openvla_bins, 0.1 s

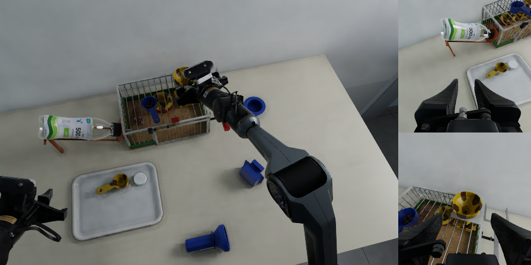R -21 -151 872, -42 -42 81, 87 -43 23, 90. L -373 144 670, -7 -28 96, 98 15 12, 32. Camera 864, 0 -47 -88

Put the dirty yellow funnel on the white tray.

128 128 128 128 128 128 230 127 128 121 137 127 120 82
